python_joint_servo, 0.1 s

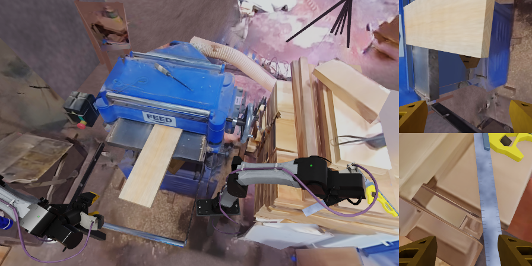R joints -109 95 130 -88 -26 -27, -46 -746 1167, 24 -66 -71, -95 -30 -4, 48. L joints -119 82 67 -65 -47 -4, -24 108 960, 59 -46 -67, -68 16 -71, 67. Camera -287 -276 1894, 54 -4 -84, -4 -100 2
right.servo_j([-1.911, 1.656, 2.270, -1.535, -0.458, -0.478])
right.gripper.move(0.048)
left.servo_j([-2.080, 1.439, 1.161, -1.128, -0.828, -0.077])
left.gripper.move(0.067)

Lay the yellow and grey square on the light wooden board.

right.servo_j([-1.925, 1.790, 2.395, -1.501, -0.500, -0.514])
right.gripper.move(0.047)
left.servo_j([-2.046, 1.424, 1.116, -1.213, -0.952, -0.099])
left.gripper.move(0.068)
